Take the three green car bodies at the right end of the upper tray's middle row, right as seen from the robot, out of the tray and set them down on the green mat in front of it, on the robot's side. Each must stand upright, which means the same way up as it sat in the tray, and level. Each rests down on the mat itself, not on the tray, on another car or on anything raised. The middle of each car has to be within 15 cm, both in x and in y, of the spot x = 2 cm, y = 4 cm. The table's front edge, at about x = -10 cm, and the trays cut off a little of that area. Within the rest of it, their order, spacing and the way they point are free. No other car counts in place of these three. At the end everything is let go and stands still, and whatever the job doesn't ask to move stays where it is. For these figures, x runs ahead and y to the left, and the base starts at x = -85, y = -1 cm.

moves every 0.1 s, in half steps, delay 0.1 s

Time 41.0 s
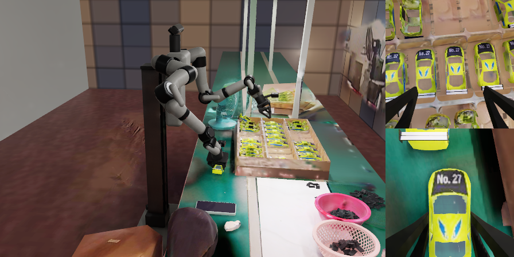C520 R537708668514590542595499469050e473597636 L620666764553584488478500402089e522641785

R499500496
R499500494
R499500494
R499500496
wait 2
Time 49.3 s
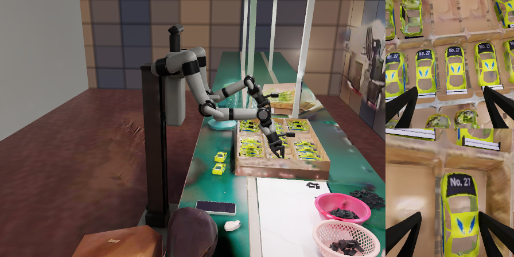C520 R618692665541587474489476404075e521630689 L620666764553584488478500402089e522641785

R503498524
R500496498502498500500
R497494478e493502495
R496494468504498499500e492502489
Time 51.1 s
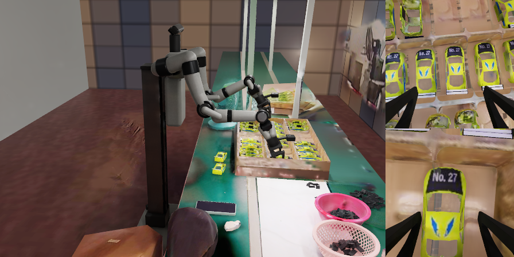C520 R617694664544590497494499400075e519630683 L620666764553584488478500402089e522641785

hold
hold
hold
R500500500500500500460
R500500500500500500460
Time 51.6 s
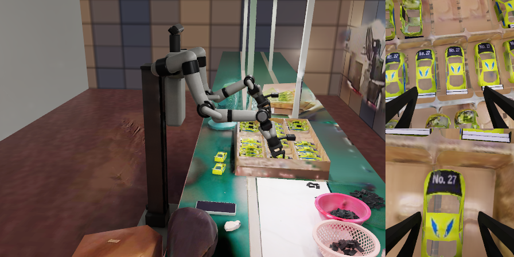C520 R617694664544590497494499400068e519630683 L620666764553584488478500402089e522641785

R500498498500500500474
R500498500500500500485
R500498500500500500485
R500498500500500500485
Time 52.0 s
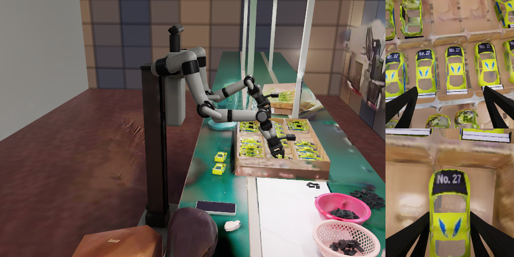C520 R617694664544590497494500400050e519630683 L620666764553584488478500402089e522641785

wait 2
R500492500
R500484500
R500470502
R500460500
R492426501500496500490
R482400504
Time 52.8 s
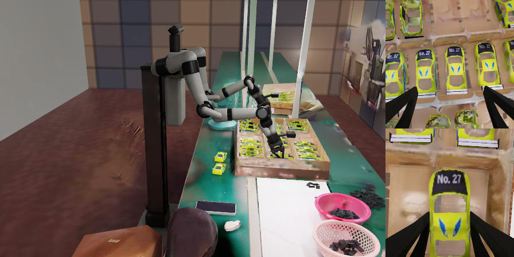C520 R615686664542591498494500400050e518630680 L620666764553584488478500402089e522641785

R484424502500480498490
R480470503500464498490
R469498494498460502490
R464502487496462503490
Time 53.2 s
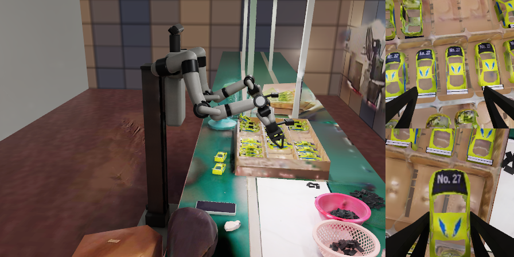C520 R613675665544590506511501401050e514628671 L620666764553584488478500402089e522641785

R467496492496460501490
R469494496498460498490
R467496494498462500490
R465498495498462500490e468450444
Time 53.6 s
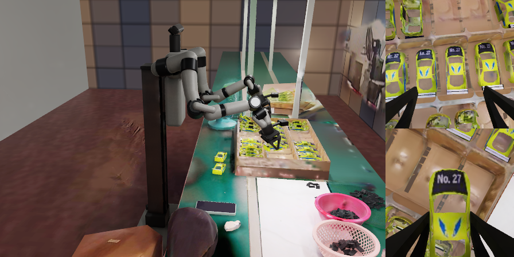C520 R606676664540590518542500409050e505621656 L620666764553584488478500402089e522641785

R465498499498460500490e471450450
R467494494498460500490
R469492494498460500490
R467496494498460500490
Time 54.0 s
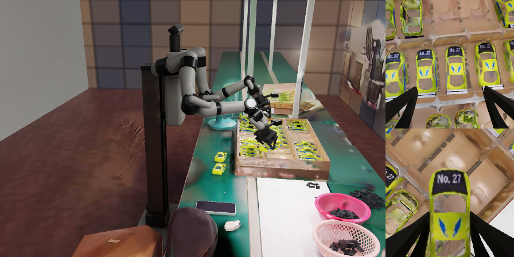C520 R600676665534590528563501422050e500614648 L620666764553584488478500402089e522641785

R465498497498460500490
R465498497498460500490
R464500499498460500490
R463502497498460500490
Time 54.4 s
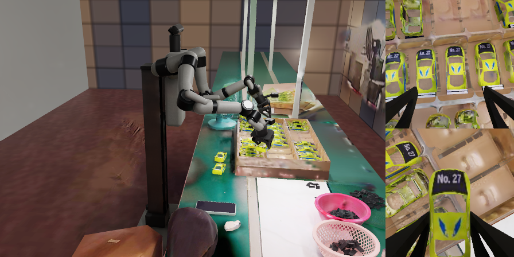C520 R593675665524589538585499447050e495607643 L620666764553584488478500402089e522641785

R455504496498464502490
R447506497498468502490
R431508495498482502490
R421506501498492502490
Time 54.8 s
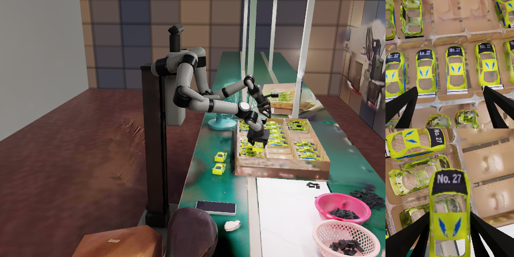C520 R583675665516590541594499466050e490601639 L620666764553584488478500402089e522641785

R421504499
R446502491
R449500493
R439498498
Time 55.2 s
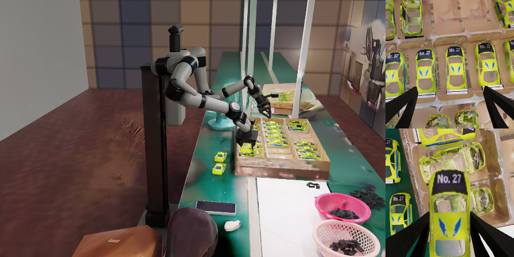C520 R571676665515590541594499466050e482591636 L620666764553584488478500402089e522641785

R423500499500496500490
R440506492
R441506494
R436502501
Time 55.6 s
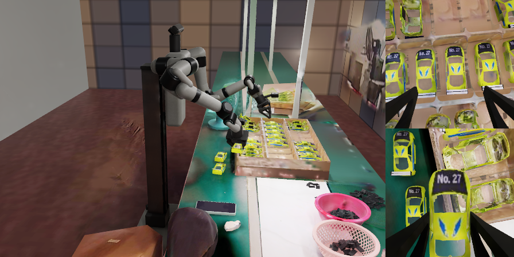C520 R559676664515590541595499468050e479579634 L620666764553584488478500402089e522641785

R421502501
R445504494498500502490
R449512499
R442522506
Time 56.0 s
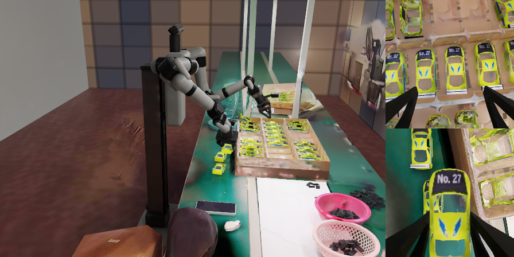C520 R547677664515590541595499468050e477570635 L620666764553584488478500402089e522641785

R426530508
R448522503
R456522504
R451532509
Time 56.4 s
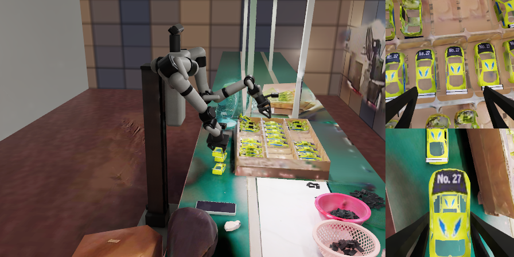C520 R536683665515590541595499469050e477568636 L620666764553584488478500402089e522641785

R433542513
R449530511
R456530506
R454538504
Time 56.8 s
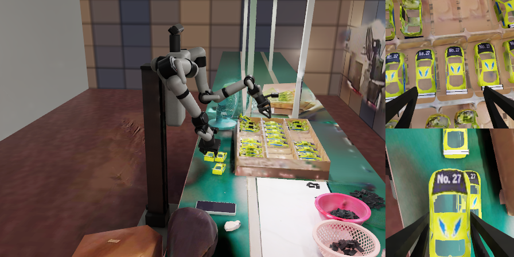C520 R527689667514590542595500469050e476570636 L620666764553584488478500402089e522641785

R441546508
R451534511
R479532509
R494536503
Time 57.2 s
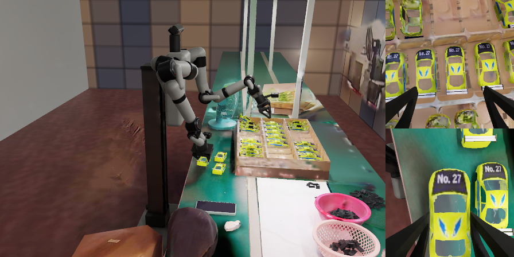C520 R518698668513590541595500469050e476575635 L620666764553584488478500402089e522641785

R498536502
R497528506
R498522502
R498518498
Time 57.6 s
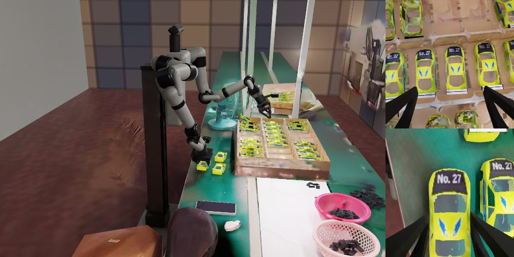C520 R518704668515590542595499469050e475581635 L620666764553584488478500402089e522641785

R496518499
R496516501
R496516501
R494516501
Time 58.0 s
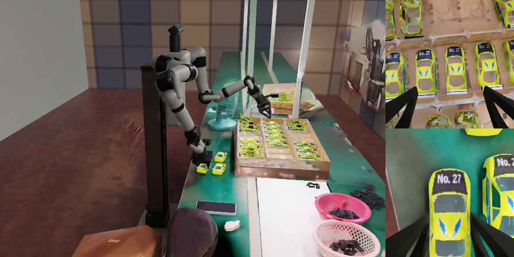C520 R518707668515590542595499468050e474584635 L620666764553584488478500402089e522641785

R496510501
R496504501
hold
hold
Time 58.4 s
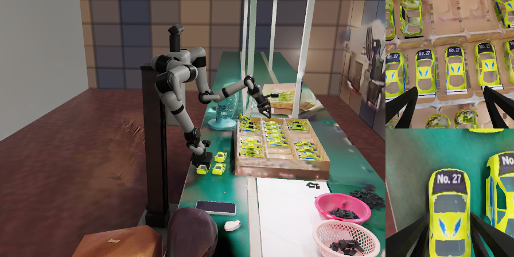C520 R517708668515590542595499468050e474586635 L620666764553584488478500402089e522641785

hold
R498500498498498500519
R498500498498498500519
R498500500500500500514
hold
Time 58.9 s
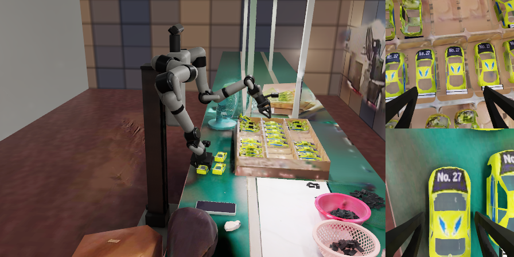C520 R517708668514590541595499469067e474586635 L620666764553584488478500402089e522641785

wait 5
R500490500
R500484500
R500470498
R502458500
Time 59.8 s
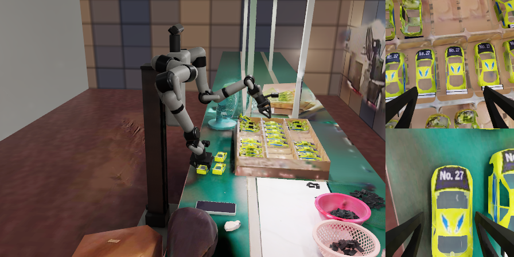C520 R516707668513590541595500469067e474584635 L620666764553584488478500402089e522641785

R504438497
R503426495
R505410495
R505400491
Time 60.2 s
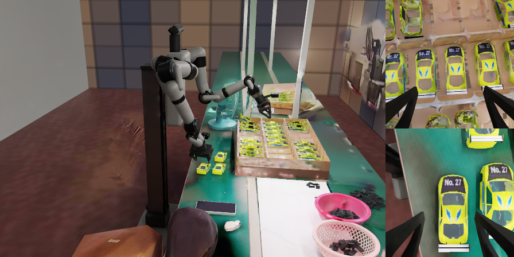C520 R516693669513590542595500469067e476571636 L620666764553584488478500402089e522641785

R505436491
R505478491
hold
hold
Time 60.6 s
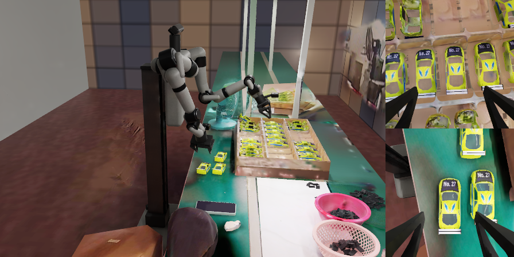C520 R517685668514590541595499470067e477561638 L620666764553584488478500402089e522641785

hold
hold
hold
hold
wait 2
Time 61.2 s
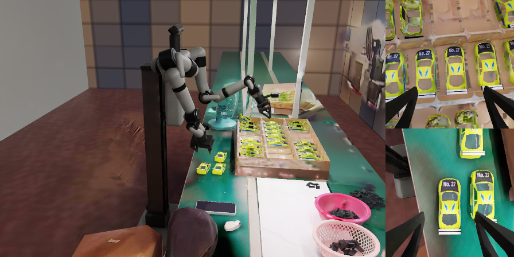C520 R517685668514590541595499470067e477561638 L620666764553584488478500402089e522641785

hold
hold
hold
hold
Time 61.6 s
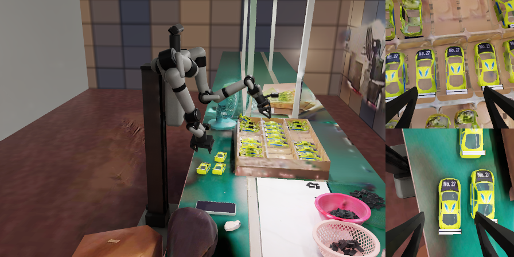C520 R517685668514590541595499469067e477561638 L620666764553584488478500402089e522641785

done
